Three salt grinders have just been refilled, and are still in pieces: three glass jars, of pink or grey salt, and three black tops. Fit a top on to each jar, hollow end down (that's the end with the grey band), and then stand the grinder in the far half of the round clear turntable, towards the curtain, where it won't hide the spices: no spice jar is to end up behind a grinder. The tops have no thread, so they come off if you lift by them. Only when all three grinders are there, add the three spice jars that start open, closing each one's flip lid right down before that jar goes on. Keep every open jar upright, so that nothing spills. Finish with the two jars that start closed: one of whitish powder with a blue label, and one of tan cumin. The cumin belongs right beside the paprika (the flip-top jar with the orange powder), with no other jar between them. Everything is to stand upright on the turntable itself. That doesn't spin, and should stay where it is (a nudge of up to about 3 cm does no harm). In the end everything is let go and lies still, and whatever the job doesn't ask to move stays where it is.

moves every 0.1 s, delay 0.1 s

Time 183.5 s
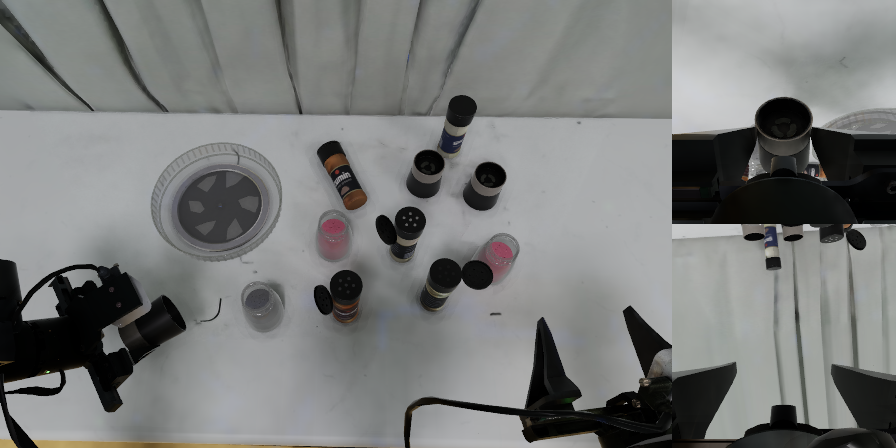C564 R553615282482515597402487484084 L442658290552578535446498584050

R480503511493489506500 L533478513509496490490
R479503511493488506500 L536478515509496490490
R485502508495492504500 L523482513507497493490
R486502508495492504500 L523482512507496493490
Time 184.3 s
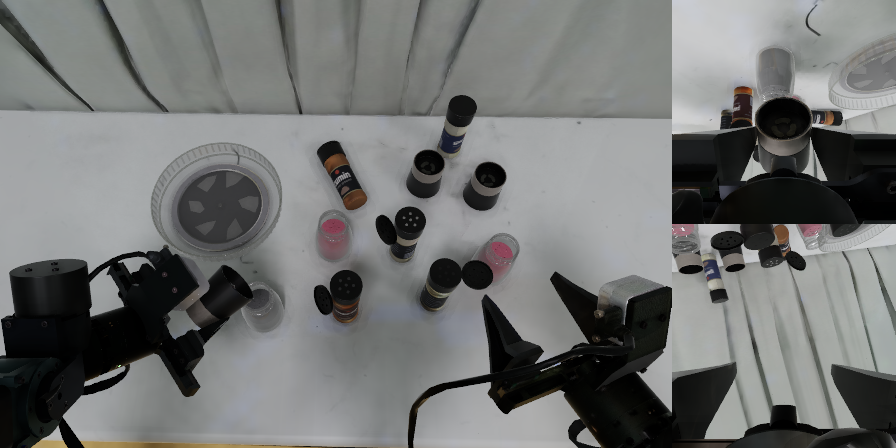C564 R541617289458526587411472465084 L464649295561562550439496579050

R483504510494490505500 L526481514509495493490
R480505511493489505500 L533477516510495492490
R485503507495492504500 L521480514508496494490
R486504507495492504500 L520482513508495494490
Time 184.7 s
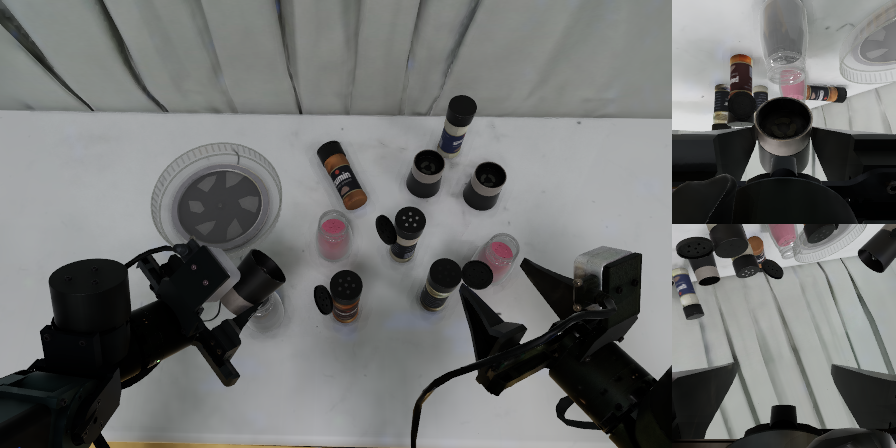C564 R535618292448529580416464458084 L474644299563553557436494576050

R483505509493490505500 L526481513508495493490
R480506511492489506500 L534477515510495491490
R485505506494492504500 L521480513508496493490
R486506506494492504500 L520479514509495493490
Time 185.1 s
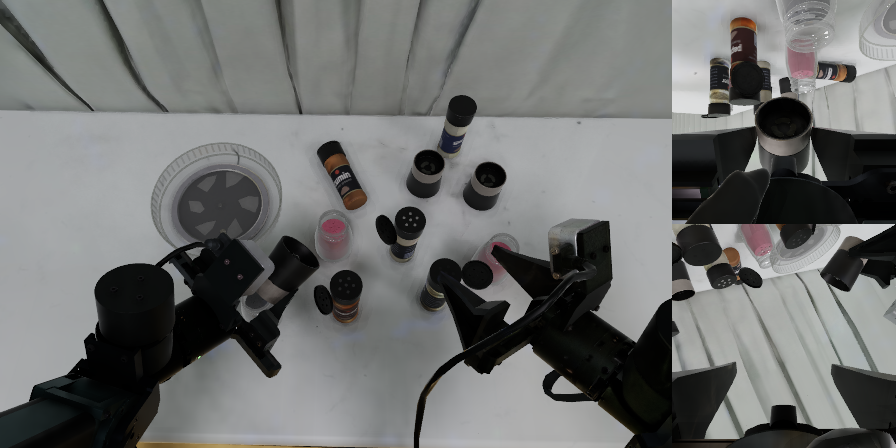C564 R530619295438531572424456453084 L484640301564545562432495573050

R483507509493490505500 L526477515510494493490
R480509510491488506500 L534474515511495491490
R486506505494492504500 L520478513508496493490
R482507507493490505500 L516480512507495494490
